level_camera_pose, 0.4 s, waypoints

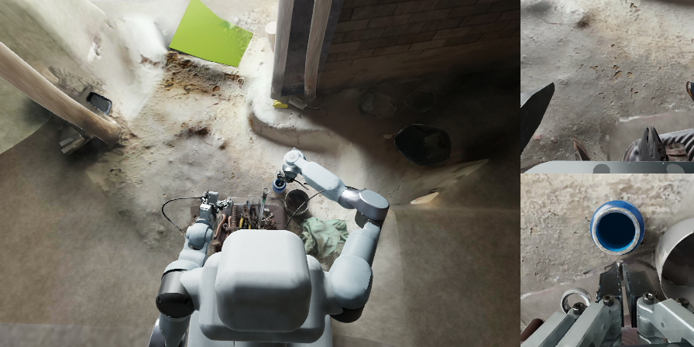R 108 1382 467, -12 99 4, 92 12 -37, 5. L -193 1302 391, 14 60 79, 98 1 -18, 101. Camera 1533, 0 94 35, 100 0 0
R527846367488599504592512463005 L452826348514560579598501482101

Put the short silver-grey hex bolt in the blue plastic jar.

R527851370488599504592512463000
